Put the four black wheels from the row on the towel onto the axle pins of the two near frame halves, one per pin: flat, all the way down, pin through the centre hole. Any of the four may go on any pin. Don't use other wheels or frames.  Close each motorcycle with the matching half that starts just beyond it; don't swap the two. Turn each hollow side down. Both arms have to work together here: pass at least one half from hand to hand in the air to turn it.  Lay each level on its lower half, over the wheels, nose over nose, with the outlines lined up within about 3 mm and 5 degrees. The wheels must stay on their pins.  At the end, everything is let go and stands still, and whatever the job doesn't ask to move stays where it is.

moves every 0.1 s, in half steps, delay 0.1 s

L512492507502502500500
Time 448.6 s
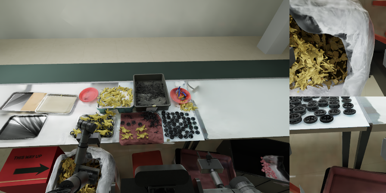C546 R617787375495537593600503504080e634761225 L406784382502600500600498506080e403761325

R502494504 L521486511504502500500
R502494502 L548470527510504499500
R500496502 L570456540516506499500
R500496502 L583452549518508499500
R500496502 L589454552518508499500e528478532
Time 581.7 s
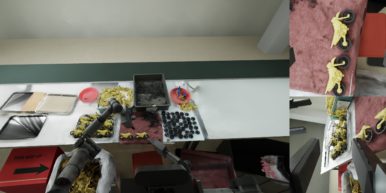C546 R512768390427517567526597503028e600780270 L483757417540592506514500401080e407722356

hold
hold
hold
hold
hold
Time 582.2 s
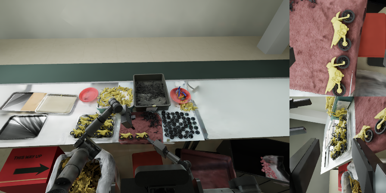C546 R512768390427517567526597503028e600780270 L483757417540592506514500401080e407722356

hold
hold
hold
hold
hold
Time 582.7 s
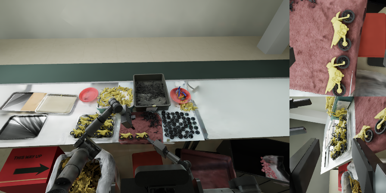C546 R512768390427517567526597503028e600780270 L483757417540592506514500401080e407722356

done
